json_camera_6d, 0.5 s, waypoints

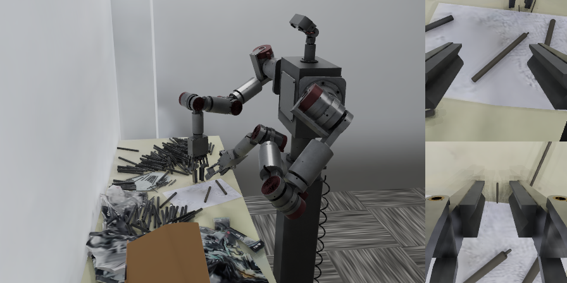R -64 167 1978, 0 94 34, 82 -20 54, 22. L 8 135 1773, -43 47 77, 80 -21 57, 58. Camera 856, 0 -94 -34
{"right": {"position": [-0.064, 0.167, 1.978], "rotation": [-0.577, -0.282, 0.766, 0.817, -0.198, 0.542], "gripper": 0.022}, "left": {"position": [0.008, 0.135, 1.773], "rotation": [-0.425, -0.859, 0.287, 0.798, -0.206, 0.567], "gripper": 0.058}}

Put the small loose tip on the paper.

{"right": {"position": [-0.064, 0.172, 1.980], "rotation": [-0.571, -0.284, 0.770, 0.821, -0.195, 0.537], "gripper": 0.012}, "left": {"position": [0.008, 0.135, 1.773], "rotation": [-0.425, -0.859, 0.286, 0.798, -0.207, 0.566], "gripper": 0.060}}
